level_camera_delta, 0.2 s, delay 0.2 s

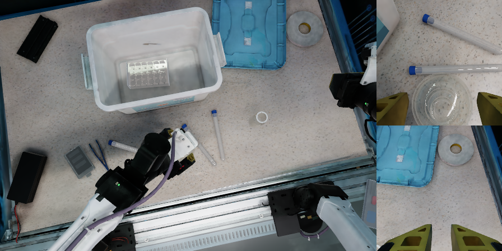R 357 530 193, -4 74 67, 100 1 6, 14. L -15 667 44, 52 76 40, 61 -1 -79, 60. Camera 761, 0 99 15, 100 0 0

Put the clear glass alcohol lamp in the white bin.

R500500500500500500501 L496511496499498501493
